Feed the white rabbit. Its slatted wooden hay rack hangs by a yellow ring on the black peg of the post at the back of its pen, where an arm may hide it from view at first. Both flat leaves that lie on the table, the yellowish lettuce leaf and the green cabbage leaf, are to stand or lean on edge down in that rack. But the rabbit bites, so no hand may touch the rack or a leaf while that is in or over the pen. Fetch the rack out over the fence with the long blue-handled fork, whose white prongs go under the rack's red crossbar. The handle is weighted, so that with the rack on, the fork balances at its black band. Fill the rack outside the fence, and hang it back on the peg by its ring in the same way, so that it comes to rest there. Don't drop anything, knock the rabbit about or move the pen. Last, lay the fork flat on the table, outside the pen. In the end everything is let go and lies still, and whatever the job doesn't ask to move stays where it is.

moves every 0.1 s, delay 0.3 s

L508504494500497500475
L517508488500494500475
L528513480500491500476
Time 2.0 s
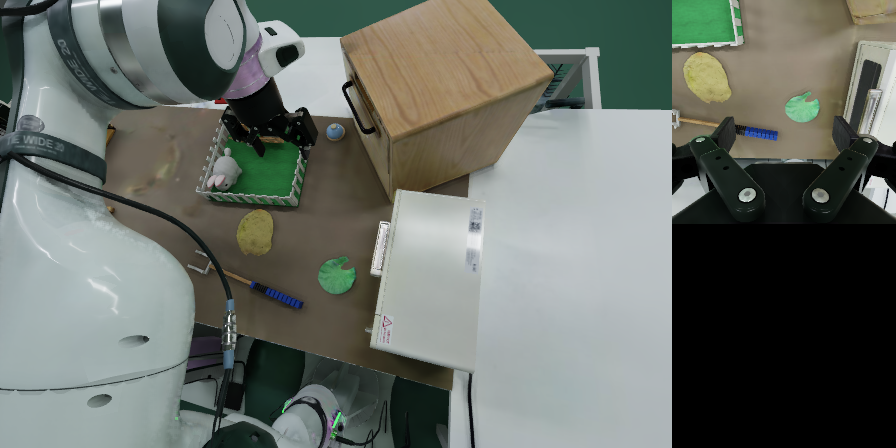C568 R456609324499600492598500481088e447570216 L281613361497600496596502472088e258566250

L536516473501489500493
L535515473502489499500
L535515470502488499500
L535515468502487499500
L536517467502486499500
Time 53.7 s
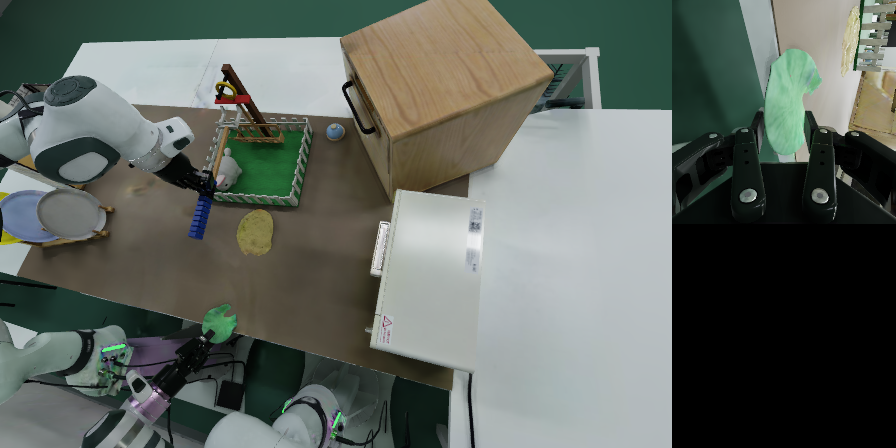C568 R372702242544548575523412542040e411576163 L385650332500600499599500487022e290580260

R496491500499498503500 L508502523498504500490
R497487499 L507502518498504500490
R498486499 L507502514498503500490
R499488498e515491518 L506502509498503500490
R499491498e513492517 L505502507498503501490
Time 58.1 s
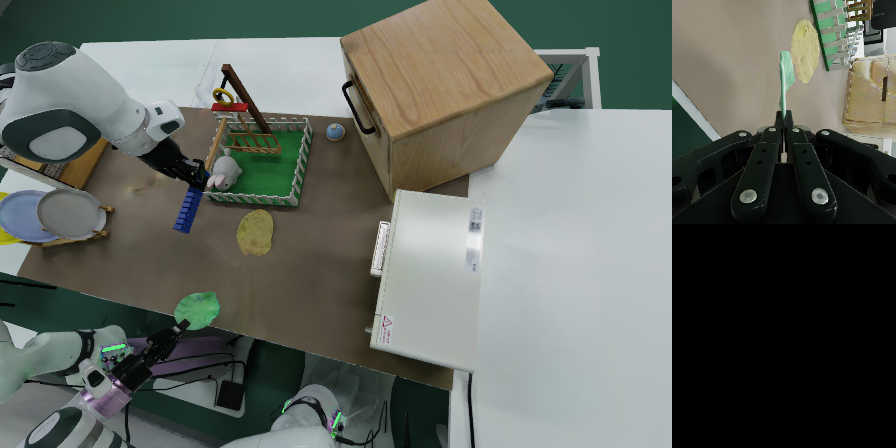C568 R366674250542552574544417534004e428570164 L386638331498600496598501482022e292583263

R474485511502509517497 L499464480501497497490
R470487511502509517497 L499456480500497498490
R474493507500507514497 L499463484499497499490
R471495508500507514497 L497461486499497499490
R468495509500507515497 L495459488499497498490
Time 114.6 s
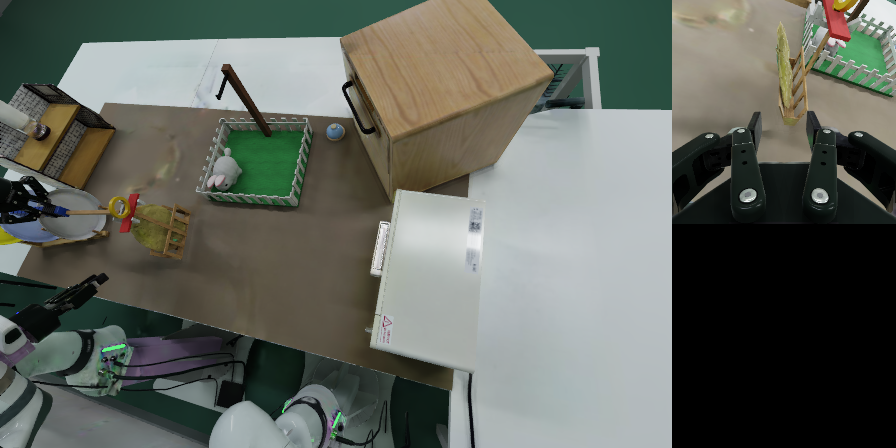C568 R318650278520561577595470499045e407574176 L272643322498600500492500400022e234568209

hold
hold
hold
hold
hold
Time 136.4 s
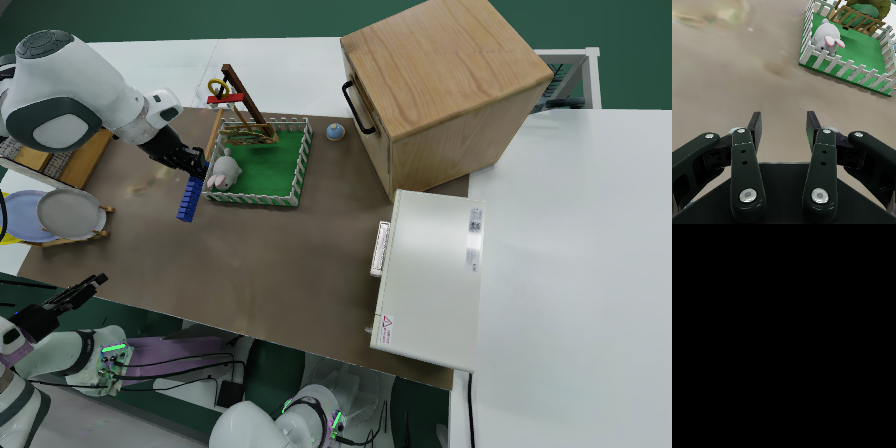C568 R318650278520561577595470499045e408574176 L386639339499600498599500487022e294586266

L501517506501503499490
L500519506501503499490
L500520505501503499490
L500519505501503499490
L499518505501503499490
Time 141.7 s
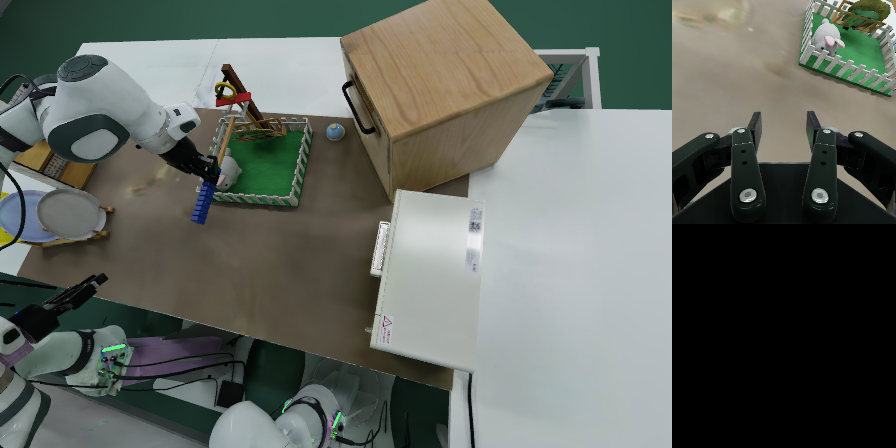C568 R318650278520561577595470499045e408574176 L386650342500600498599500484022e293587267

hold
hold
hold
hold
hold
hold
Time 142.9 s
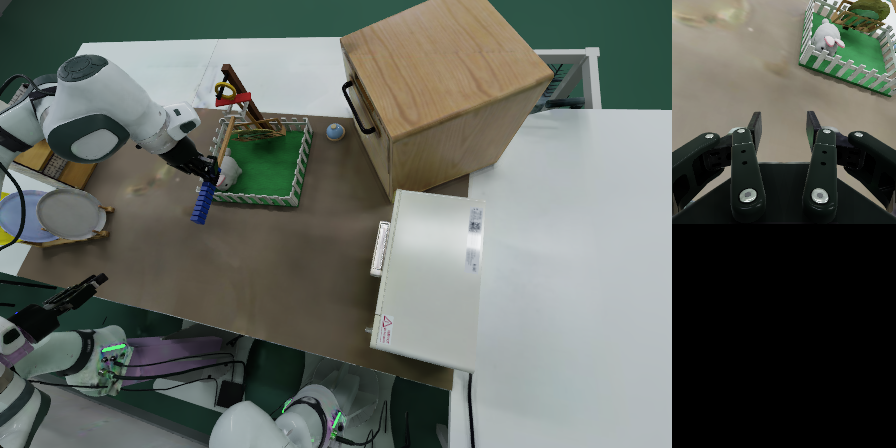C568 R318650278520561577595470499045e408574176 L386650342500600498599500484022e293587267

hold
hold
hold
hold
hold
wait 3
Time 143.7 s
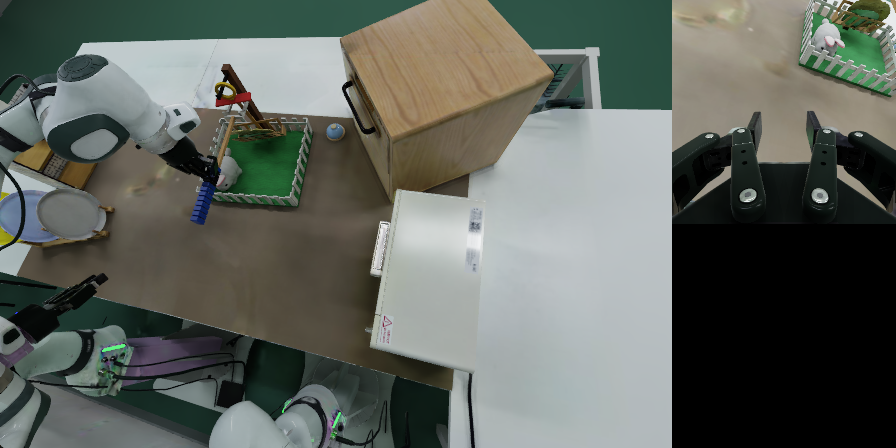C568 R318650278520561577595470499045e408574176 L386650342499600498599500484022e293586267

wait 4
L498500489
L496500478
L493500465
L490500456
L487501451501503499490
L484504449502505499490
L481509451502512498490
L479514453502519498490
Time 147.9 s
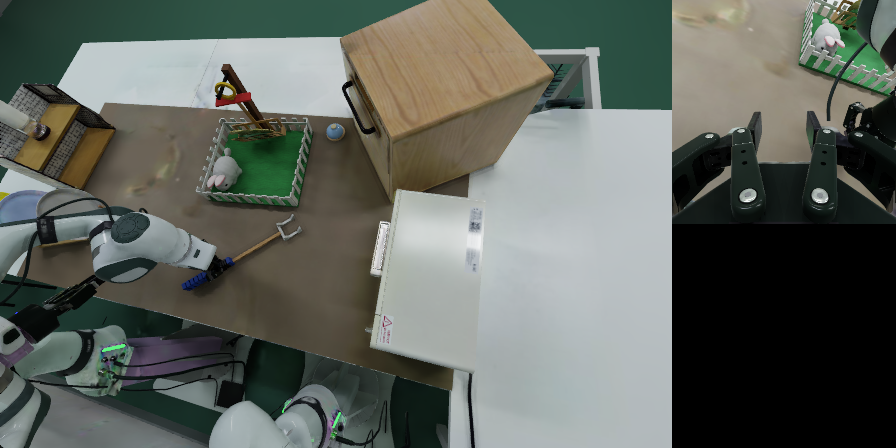C568 R318650278520561577595470499045e408574176 L372698291498600496548498412022e282571247

L498505499503506499490
L497505499503506499490
L497505499503506499490
L498504499503505499490
L499501498502503500490
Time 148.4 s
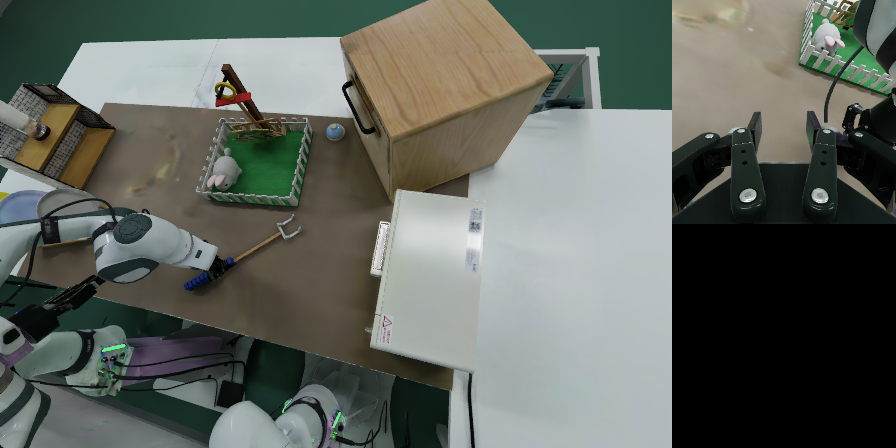C568 R318650278520561577595470499045e408574176 L372700291498600496547498412022e282572248

L499501498
L498501499
L498501500
L498501500
L498501500
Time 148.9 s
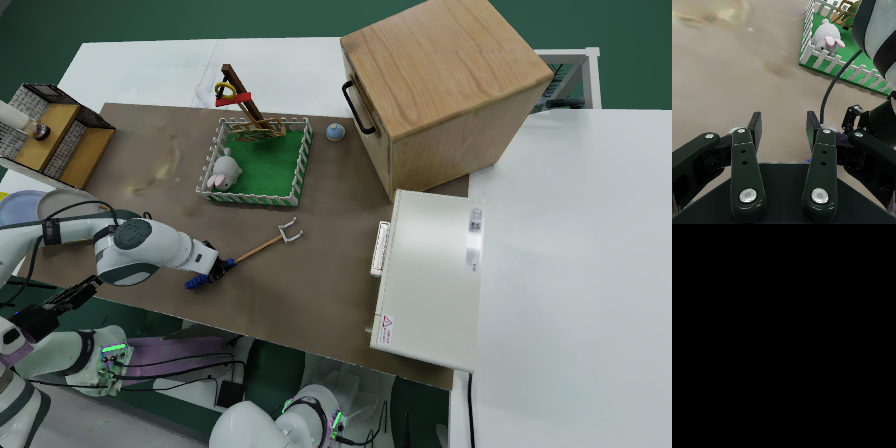C568 R318650278520561577595470499045e408574176 L372700291498600499543500410022e282572248

L498501500
L498501500
L498501500
L498501500
L498501500500500500540
L498501500500500500540
L498501500500500500540
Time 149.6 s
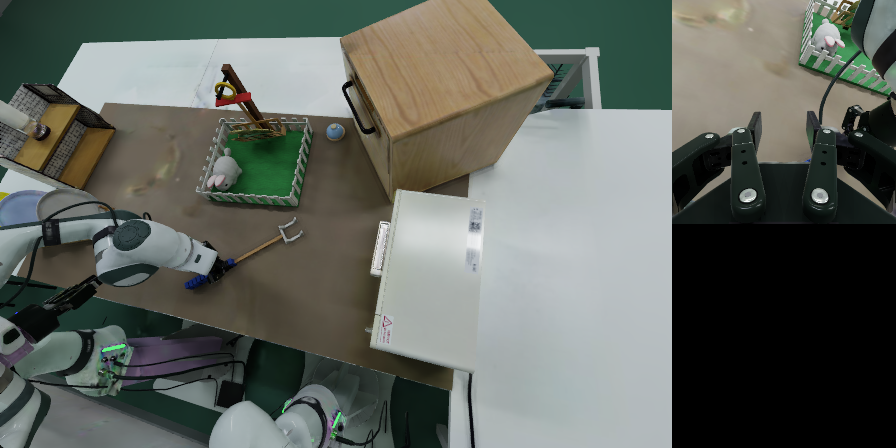C568 R318650278520561577595470499045e408574176 L372700291499600499543500410022e282572248

L500499501500500500530
L503497502500500499517
L504496502500500499505
L503497501
L503498500
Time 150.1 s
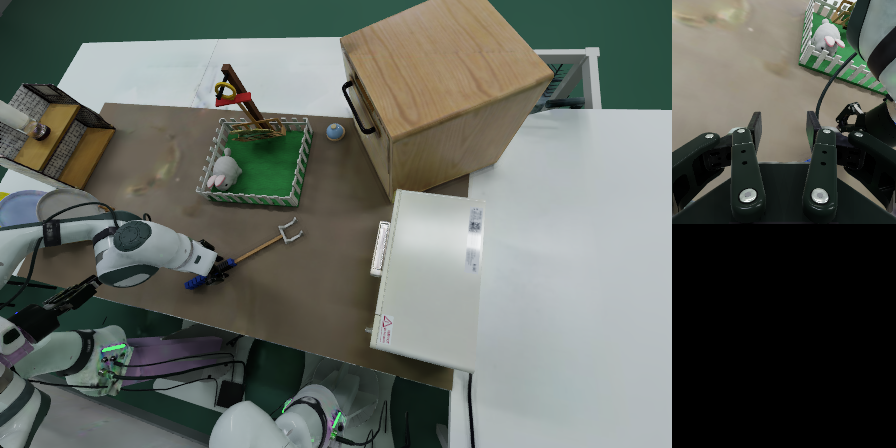C568 R318650278520561577595470499045e408574176 L371702290498600499543500410060e282571248

L503499500
L502499500
L502500500
L502500499
hold
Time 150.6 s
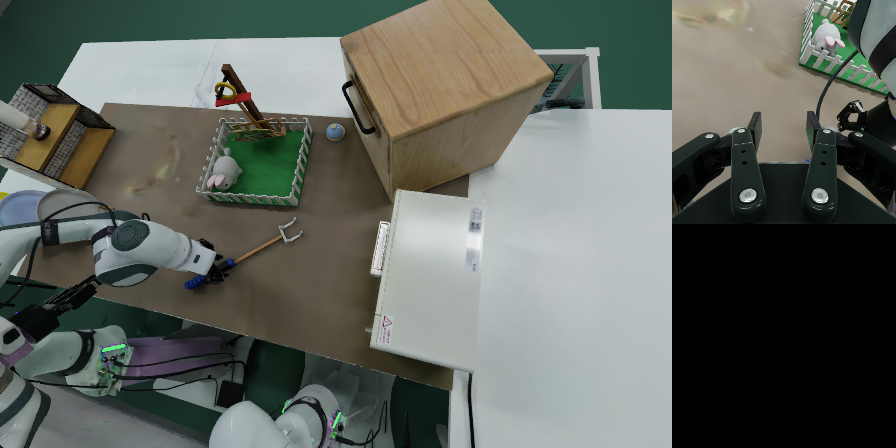C568 R318650278520561577595470499045e408574176 L371700291499600500543500410063e281571247

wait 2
L501492499
L501483499
L500469499
L497458498
L495449497
L494444496
L493449495
L493455495
L493472496
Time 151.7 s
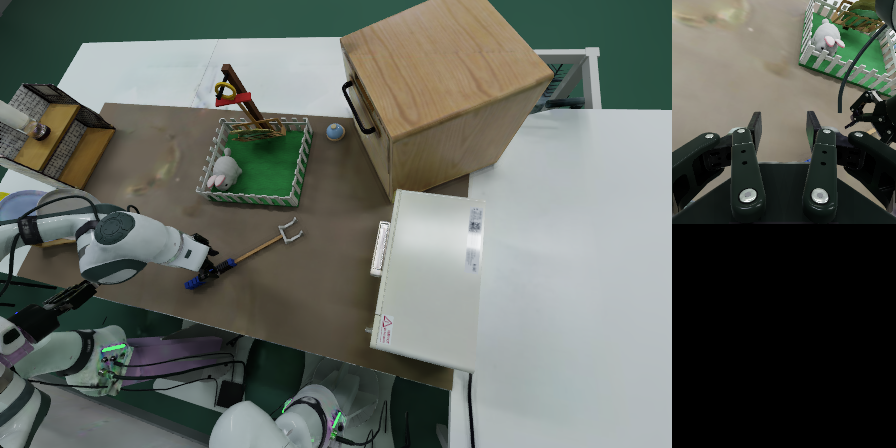C568 R318650278520561577595470499045e408574176 L373689292500600500543500410063e278569244

L494486496
L495496496498499502500
L495500496497499502500
L496500497498499502500
L497500498
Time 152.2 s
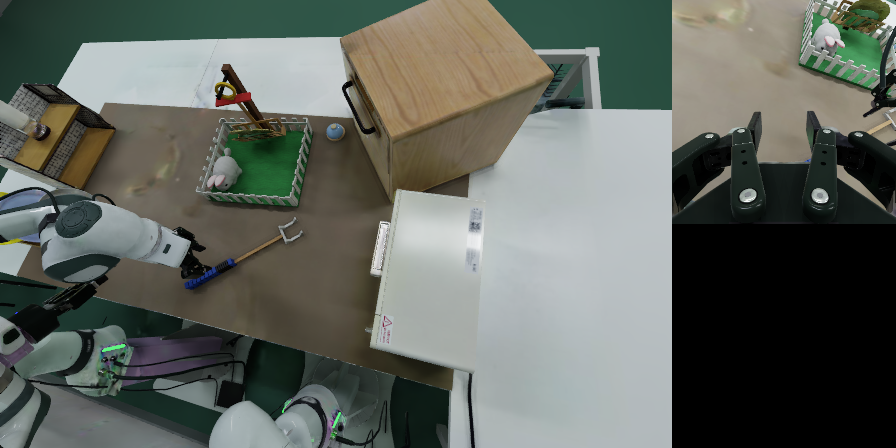C568 R318650278520561577595470499045e408574176 L373676292500600501543501410063e273567239

hold
hold
hold
hold
hold
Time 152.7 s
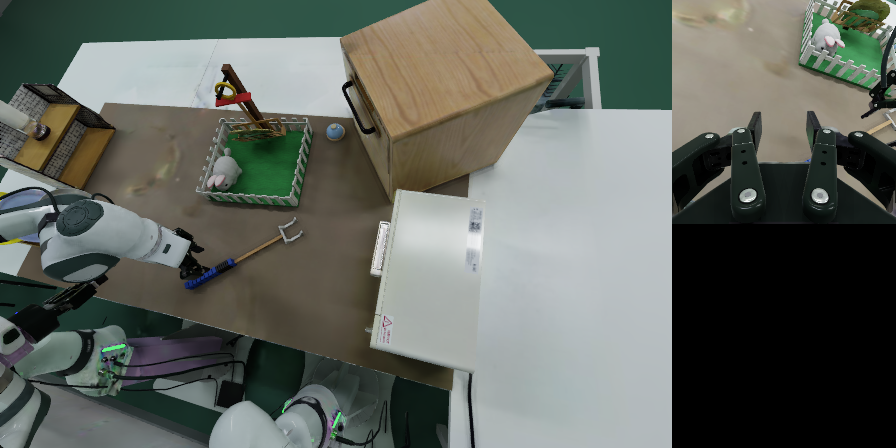C568 R318650278520561577595470499045e408574176 L371676291499600499543500410063e273567239

hold
hold
hold
hold
hold
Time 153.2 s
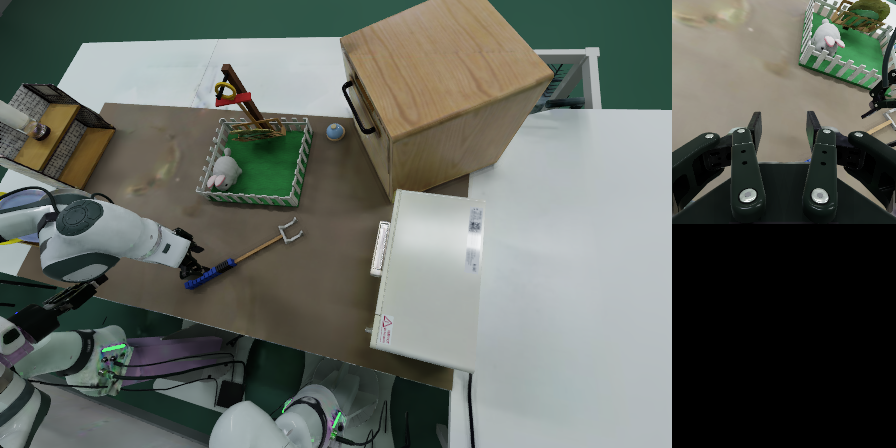C568 R318650278520561577595470499045e408574176 L371676291498600499543500410063e273567239

hold
hold
hold
hold
hold
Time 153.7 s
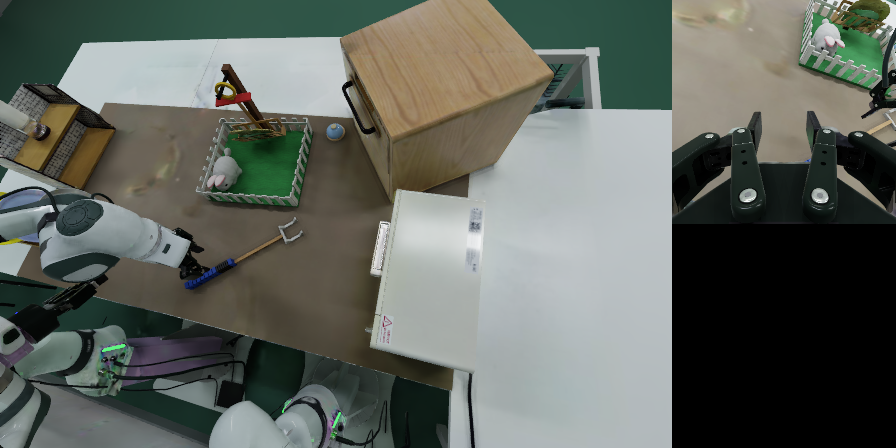C568 R318650278520561577595470499045e408574176 L371676291498600499543500410063e273567239

hold
hold
hold
hold
hold
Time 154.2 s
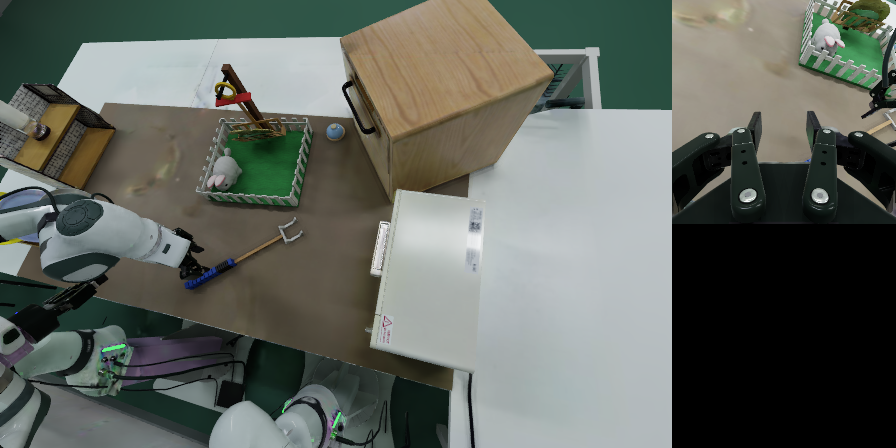C568 R318650278520561577595470499045e408574176 L371676291498600499543500410063e273567239

done
